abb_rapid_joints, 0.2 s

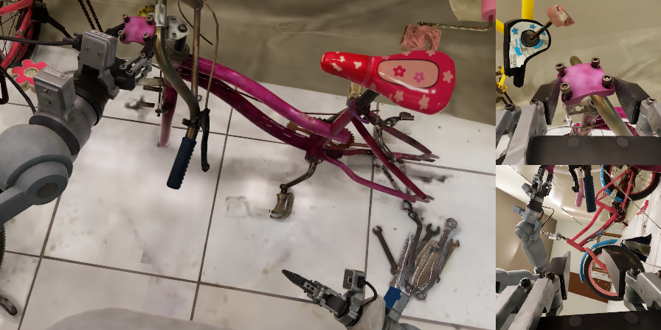R joints -66 52 -22 61 87 -13 -85, 241 -74 250, 30 90 31, 24 24 -94, 36. L joints 58 -18 -10 -130 -75 17 -35, 544 248 537, 94 -15 -31, -18 -98 -5, 58. Camera 109 -14 1196, 34 6 -94, 18 -98 0
T_ROB_R: MoveAbsJ [-65.8,52.4,-22.4,60.7,86.8,-13.2,-84.7], vmax, fine, tool0;
T_ROB_R: g_MoveTo 36.3;
T_ROB_L: MoveAbsJ [57.6,-17.6,-10.4,-129.8,-74.7,16.9,-34.6], vmax, fine, tool0;
T_ROB_L: g_MoveTo 57.5;

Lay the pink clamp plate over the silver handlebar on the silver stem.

T_ROB_R: g_MoveTo 36.0;
T_ROB_L: MoveAbsJ [48.0,-27.0,-5.2,-126.7,-72.8,25.8,-38.6], vmax, fine, tool0;
T_ROB_L: g_MoveTo 16.5;
